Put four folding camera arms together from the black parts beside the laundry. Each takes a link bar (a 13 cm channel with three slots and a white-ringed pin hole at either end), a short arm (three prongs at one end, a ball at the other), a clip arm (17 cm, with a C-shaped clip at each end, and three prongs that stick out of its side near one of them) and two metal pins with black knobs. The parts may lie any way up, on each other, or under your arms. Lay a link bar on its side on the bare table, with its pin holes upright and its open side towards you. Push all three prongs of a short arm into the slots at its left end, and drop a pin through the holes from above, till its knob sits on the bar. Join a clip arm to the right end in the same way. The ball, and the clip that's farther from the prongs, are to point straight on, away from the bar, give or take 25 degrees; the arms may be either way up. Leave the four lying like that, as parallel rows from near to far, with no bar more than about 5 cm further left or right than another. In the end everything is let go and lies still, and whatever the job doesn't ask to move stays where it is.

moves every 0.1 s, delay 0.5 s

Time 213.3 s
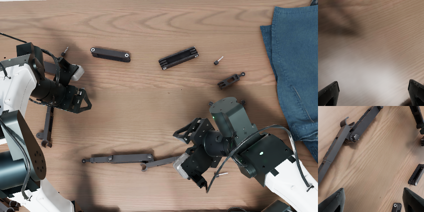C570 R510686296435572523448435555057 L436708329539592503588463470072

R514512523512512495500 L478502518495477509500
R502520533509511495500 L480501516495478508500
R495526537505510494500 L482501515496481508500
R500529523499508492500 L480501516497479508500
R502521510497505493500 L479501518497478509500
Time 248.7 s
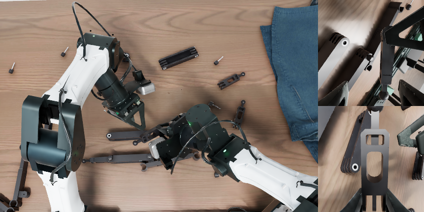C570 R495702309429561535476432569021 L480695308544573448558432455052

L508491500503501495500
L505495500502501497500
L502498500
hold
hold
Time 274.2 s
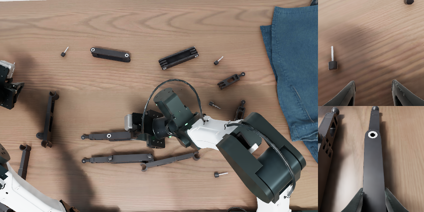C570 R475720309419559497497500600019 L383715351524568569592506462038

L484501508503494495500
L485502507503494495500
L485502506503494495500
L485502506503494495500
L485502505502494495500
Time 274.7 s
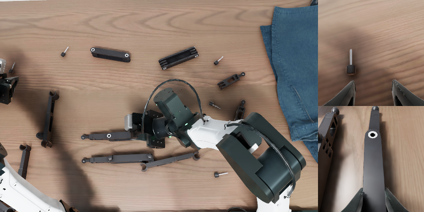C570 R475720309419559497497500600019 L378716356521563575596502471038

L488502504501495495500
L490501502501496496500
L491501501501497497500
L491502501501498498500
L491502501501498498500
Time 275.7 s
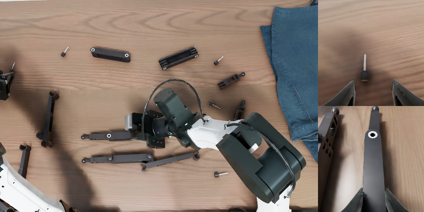C570 R475720309419559497497500600019 L374716359519560578597499477038

hold
hold
L502503503500503500500
L503505507500505500500
L505509508499505500500
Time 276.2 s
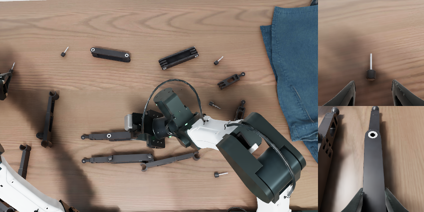C570 R475720309419559497497500600019 L372716359519559579598497479038

L508512507499504500500
L508509504499503501500
L508509505
L507507507500503502500
L508509508500503501500
L508509509
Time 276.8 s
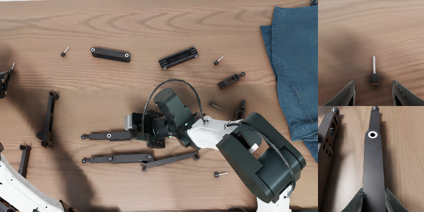C570 R475720309419559497497500600019 L371718361521558578597496478038

L507507510500502502500
L507506510
L507505508
L506504506
L505503504
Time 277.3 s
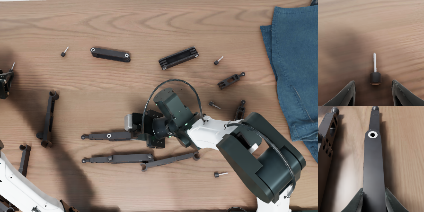C570 R475720309419559497497500600019 L372721362521559578597495477038

L505502504
L505502504
L505502503
L504502503
L501502501
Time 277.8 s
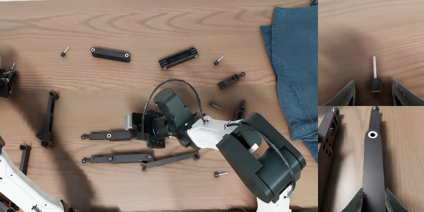C570 R475720309419559497497500600019 L372723364522558578597496476038

hold
hold
hold
L498504499
L497507498500499500500
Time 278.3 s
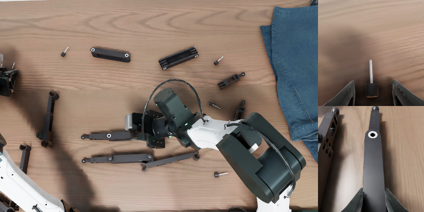C570 R475720309419559497497500600019 L374723365522559578597497475038

L498507498
L499506497
L500506496
L500506496499499499495
L500506496499499499495
L501507495498499499494
L501506495498499499494
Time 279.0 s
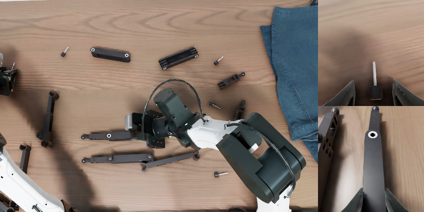C570 R475720309419559497497500600019 L373723366521558579597499475038

L501507495498500499494
L501506495498500499494
L502506496499500499494
L503506497499500499494
L503506497498500499494
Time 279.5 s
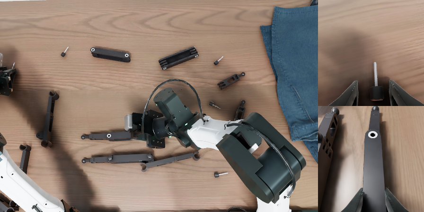C570 R475720309419559497497500600019 L373723366521558579597499475030

L502506497498500499494
L502506497498500499494
L501505497499500499494
L502505497499500499495
L502505497498500499495
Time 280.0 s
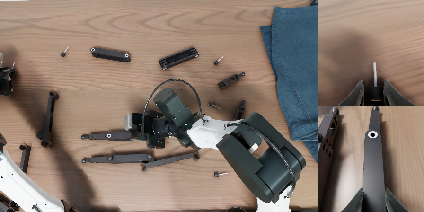C570 R475720309419559497497500600019 L373723366521557579597499475019

L503506497498500499495
L502504498499500499495
L502505497499500499507
L502504498
L502504498
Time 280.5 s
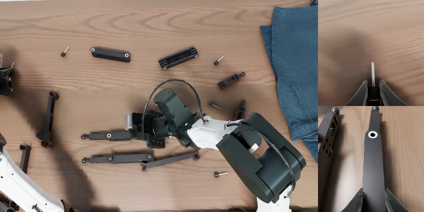C570 R475720309419559497497500600019 L372723366521557579597499475012

L502504498
L501504498
L501496499
L501487500500500501500
L502476502501500501500
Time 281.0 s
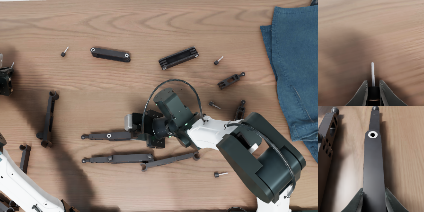C570 R475720309419559497497500600019 L373723366521557579597499475012

L501466504503500503500
L503453502503500502500
L506440502504500502500
L513435500502499498500
L518430500502498496500
L521430500501497493500
L522433499500497492500
L523440497498496491500
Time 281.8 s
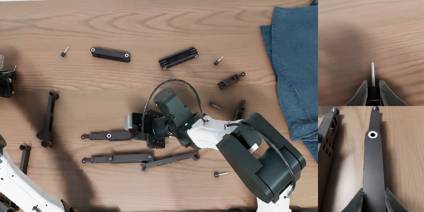C570 R475720309419559497497500600019 L375723362523562575597492476012

L524445496497495490500
L525452495495495490500
L525457495495494490500
L525459496495494492500
L525459496495493493500
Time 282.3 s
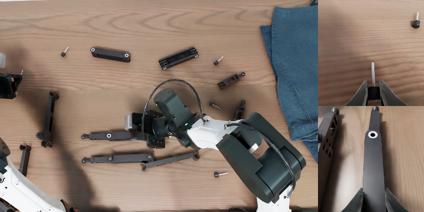C570 R475720309419559497497500600019 L386714354532569565595473483012

L524458496495493494500
L524459496494493494500
L524460496494493495500
L524462496494492495500
L525463495493492496500
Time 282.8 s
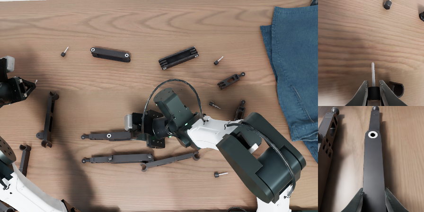C570 R475720309419559497497500600019 L400711345543575550587451499012

L525464495492492496500
L525465495492492497500
L525466495492491498500
L526467494491491499500
L526468494491491499500
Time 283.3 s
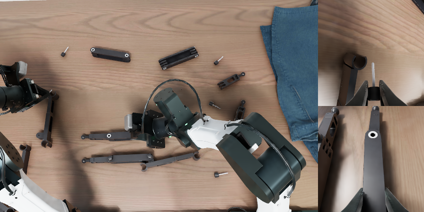C570 R475720309419559497497500600019 L413707336551579534579442519012

L526469494491491500500
L526470493490491501500
L527471492490491502500
L527473492489491502500
L528479490488490503500
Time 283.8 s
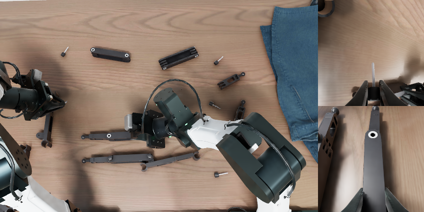C570 R475720309419559497497500600019 L426704327556582516571443541012

L528484489488490503500
L529488488488490504500
L528490490489490505500
L518487499495492505500
L516487501496492505500
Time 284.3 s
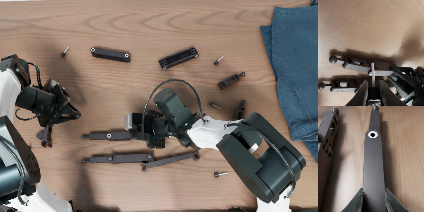C570 R475720309419559497497500600019 L439701317557582495566457561012

L515488502497492505500
L518490500497493505500
L512488505501494504500
L508490508501493504500
L506492509502493504500
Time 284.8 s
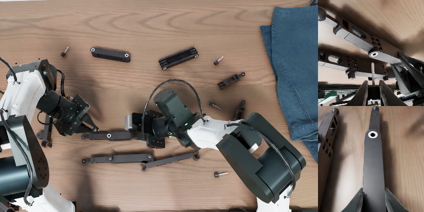C570 R475720309419559497497500600019 L451703308555580477563478574012

L506494508501493504500
L505494509503494503500
L503495514506495502500
L502497517508496501500
L502498519509497501500
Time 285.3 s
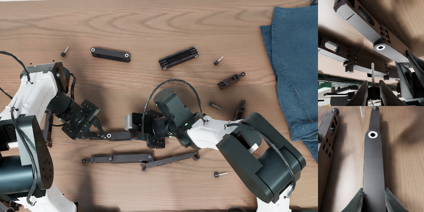C570 R475720309419559497497500600019 L456704304553579470559491580012

L502499518509498500500
L502497517509499500500
L502495516508499500500
L502493516508499500500
L502492516508499500500
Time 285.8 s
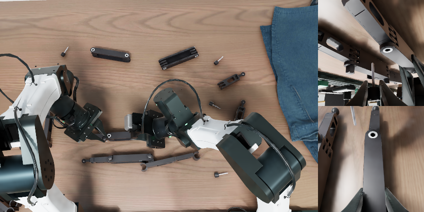C570 R475720309419559497497500600019 L456706303552580469555497583012

L502492516508499500500
L502492516508499500500
L502492514507499500500
L501491513506499500500
L501491511506499499500
L501492508505499499500
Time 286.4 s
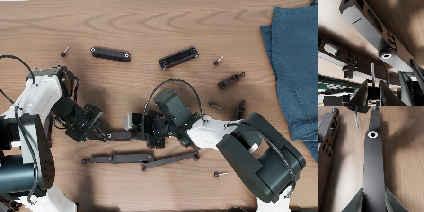C570 R475720309419559497497500600019 L456708303552580470555496583012

L501494505503500499500
L501497503
L501499501
hold
hold
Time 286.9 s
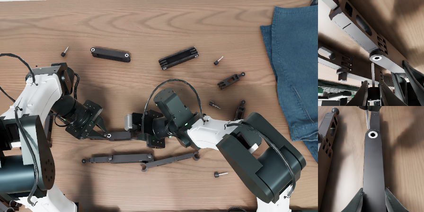C570 R475720309419559497497500600019 L457707306551582474555493584012

L501503499499500500500
L502506500497501500500
L502508500496501500500
L502508500496501500500
L501509498496500500500
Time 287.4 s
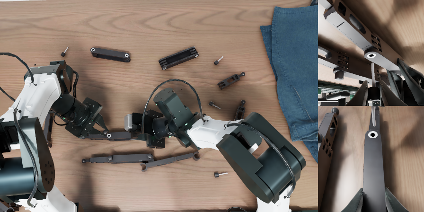C570 R475720309419559497497500600019 L457706307552582476554491583012

L500508497496500500500
L500507497496500500500
L500507498496500500500
L500507498496500500500
L500506498497500500500
L500503499
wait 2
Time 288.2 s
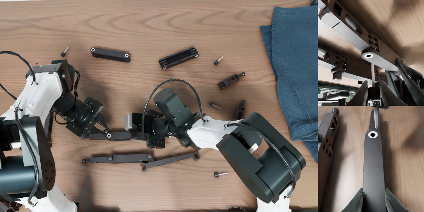C570 R475720309419559497497500600019 L457706308552582475555491583012

hold
hold
hold
L499502500499500500500
L498504500498499500500
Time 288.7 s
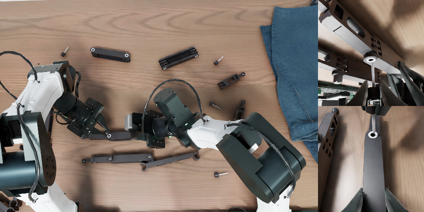C570 R475720309419559497497500600019 L457708307552581473555493583012

L498506500
L498506500497499500500
L498506501
L499506501498500500500
L499505501498500500500
L499506501498500500500
L499504501
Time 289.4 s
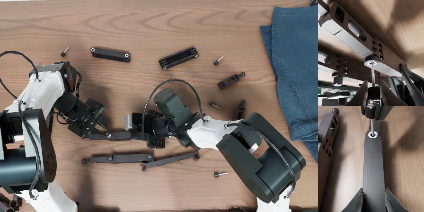C570 R475720309419559497497500600019 L458709307552580471555495583012

L499502500
hold
hold
hold
L498503501499500500500
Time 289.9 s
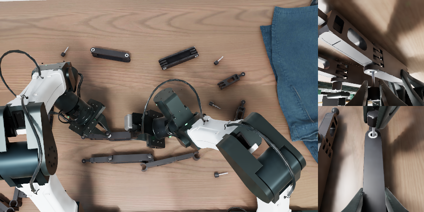C570 R475720309419559497497500600019 L458712307552579468555498584012

L498507501497500500500
L498510501496500500500
L499510501496500499500
L499506501
L499505501
L499505500
L499505500500500500516
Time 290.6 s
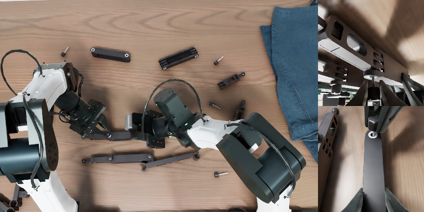C570 R475720309419559497497500600019 L458713308552578466555500584012

L499505500500500500516
L499504500500500500509
L498502499
hold
hold
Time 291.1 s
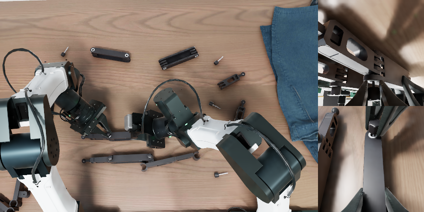C570 R475720309419559497497500600019 L458714308553577464555502584015

L500497498
L500495498502501500500
L500491498503500501500
L500488497505500501500
L499488497505500501500
L499489499504500500500
L499493499
L499494499
L500494498
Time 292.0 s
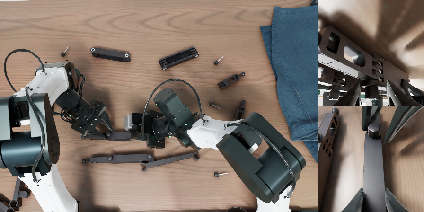C570 R475720309419559497497500600019 L458715308553577464555501584027

L500494498
L500494499
L500496499
L500498499
hold
hold
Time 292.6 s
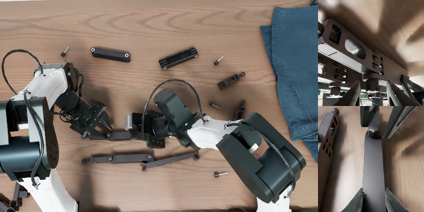C570 R475720309419559497497500600019 L458713308553578466555499584027

hold
L498495502501500501500
L497490505502500501500
L495484509503500501500
L493480513505500501500
L489476512506500501500
L485474507506500501500
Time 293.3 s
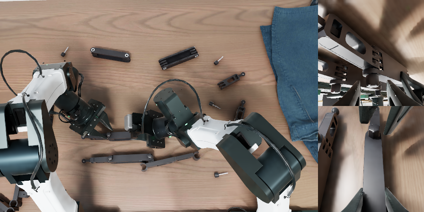C570 R475720309419559497497500600019 L458712308552579467555498584027

L480483507512503502500
L476492511518508502500
L474498511520511503525
L474503507519513504525
L474505505518514505511
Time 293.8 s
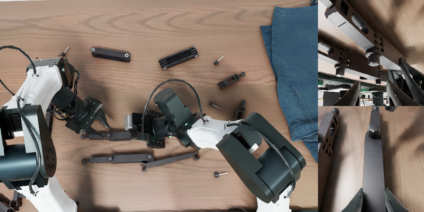C570 R475720309419559497497500600019 L456705307553578467555498584027

L474504505518515505500
L474504506519515506500
L474504506519515507500
L474504505517516508500
L473503505517516509500
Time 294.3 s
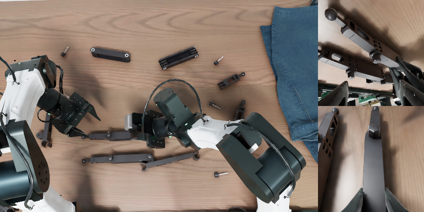C570 R475720309419559497497500600019 L448701309549585481561482577052

L472504505516516510500
L472504505516516510500
L472504505515516511500
L473504505515516512500
L473504505514516513500
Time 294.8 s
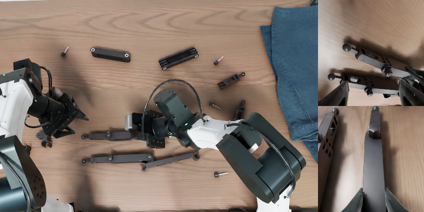C570 R475720309419559497497500600019 L439702311541591496575469559052

L473504505513515513500
L472504505512515514500
L472504505511515515500
L472504505511515516500
L473504505509514516500
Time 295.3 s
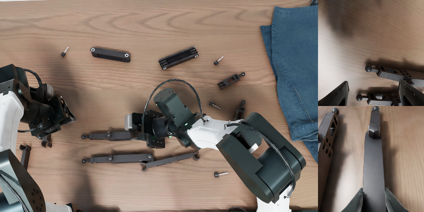C570 R475720309419559497497500600019 L429703313530595510587468537052

L479503502506511512500
L483505503504509510500
L485506505504508509500
L486507506504506508500
L489505503502504506500
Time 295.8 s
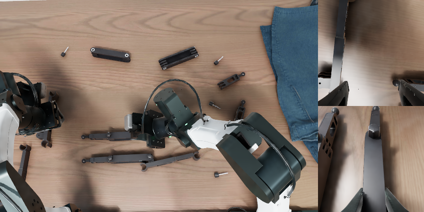C570 R475720309419559497497500600019 L419705316517596523597479516052

L490505503502503505500
L490506504502503506500
L489506504502504506500
L488507504502504506500
L490506504502503505500
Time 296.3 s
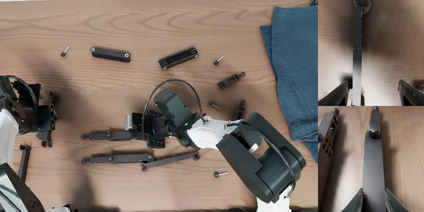C570 R475720309419559497497500600019 L415706317509595529599489504052

L492505502501501504500
L495505501
L495504501
L495503501
L495502502
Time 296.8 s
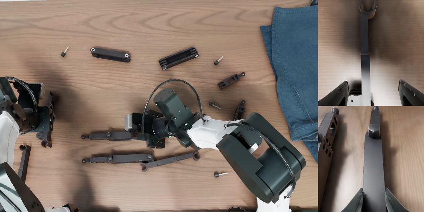C570 R475720309419559497497500600019 L412708318505595532600495498052

L496502501
L497502501
L498502500
L499502500
L500502500
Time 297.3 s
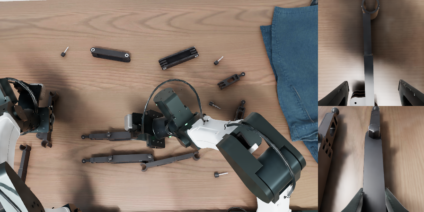C570 R475720309419559497497500600019 L411708318503594533600498497052

L500502500
hold
hold
hold
hold
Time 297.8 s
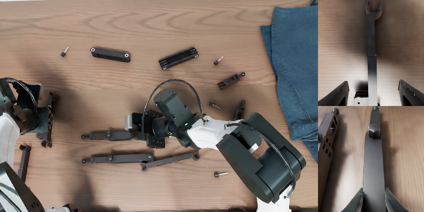C570 R475720309419559497497500600019 L410708318502594533600499498052

L503510500498501499500
L506518499497502498500
L507519497496502498500
L507517498498502498500
L504514503
L504515502
L506515500
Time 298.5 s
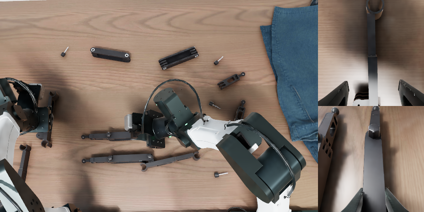C570 R475720309419559497497500600019 L410710319502595532600498498052

L507512499
L506510501500501499500
L505509503
L505509503500501500500
L506509503
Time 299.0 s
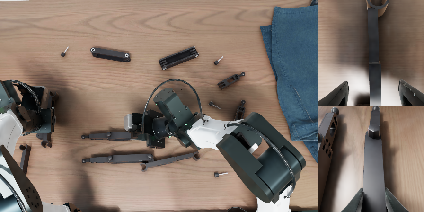C570 R475720309419559497497500600019 L410716320503595531600498498052

L506506501
L507504499
L506503499
L506502499
L506503499500500499493
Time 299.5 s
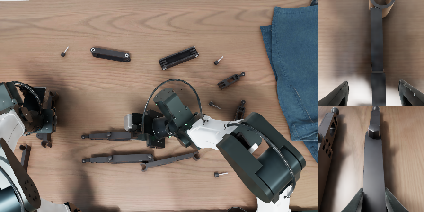C570 R475720309419559497497500600019 L409720321502595532600499497052

L506503499500500499493
L505502499500500499486
L503500500500500499486
L502500500500500499486
L502500500500499500486
L501500500500500500486
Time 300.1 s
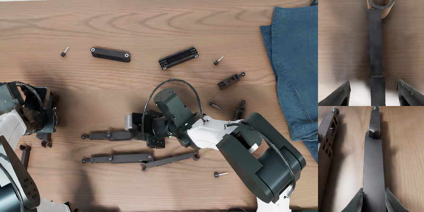C570 R475720309419559497497500600019 L410721321502595532600499497047

L501500500500500500487
L499499500500500500489
L499499500500500500492
L499499500501500500493
L499499500501500500495
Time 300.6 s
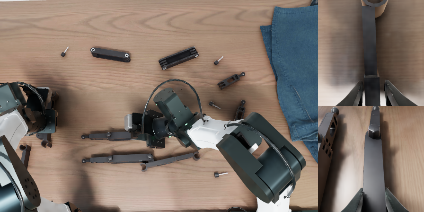C570 R475720309419559497497500600019 L411721321503595532600498497020

R500500500500500500534 L497491503502500501495
R500500500500500500534 L496482506504499502490
R499499498499499500518 L496472509505500502490
R499499497 L494462511507500503490
R499489501501499502500 L502453513509503504490
